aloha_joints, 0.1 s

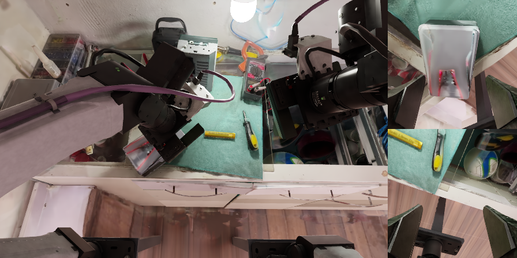R joints 2 73 67 -61 -7 -16, 258 -211 177, 38 13 -91, 33 -94 0, 86. L joints -34 90 63 -47 -2 18, 259 74 97, 26 -14 -96, -77 -63 -12, 87. Camera 59 -13 567, 43 2 -90, 1 -100 -2
[-0.593, 1.565, 1.100, -0.812, -0.029, 0.308, 1.00, 0.029, 1.282, 1.167, -1.056, -0.126, -0.286, 0.99]

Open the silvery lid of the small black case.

[-0.594, 1.571, 1.088, -0.795, -0.030, 0.309, 1.00, 0.029, 1.282, 1.167, -1.056, -0.126, -0.286, 1.00]
